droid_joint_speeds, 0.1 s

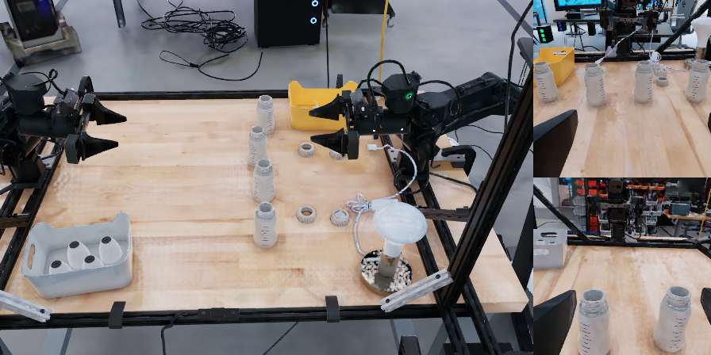R joints 22 9 0 4 24 -1, -16 -210 176, 7 99 -10, 99 -6 8, 80. L joints -14 6 2 -4 -15 0, -22 218 173, 0 -99 -14, -100 0 -2, 80. Camera -873 -73 813, 74 -3 -68, -3 -100 1

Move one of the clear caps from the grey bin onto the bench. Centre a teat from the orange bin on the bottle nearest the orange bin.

[-0.90, -0.14, 0.43, -0.98, -0.66, 0.51, 0.00, -0.55, 0.35, 0.41, -0.66, -0.22, 0.18, 0.00]
